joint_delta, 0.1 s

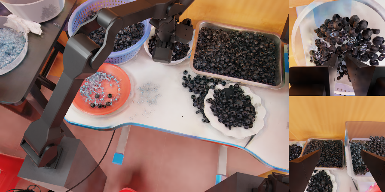R joints 0 68 75 -44 1 -1, 349 -309 298, 79 -2 -61, -1 -100 2, 86. L joints -32 138 119 -55 -4 60, 458 34 37, 27 -8 -96, -96 1 -27, 15. Camera -123 -3 712, 47 10 -88, 21 -98 0

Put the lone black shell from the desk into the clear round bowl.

L500483492500509481511
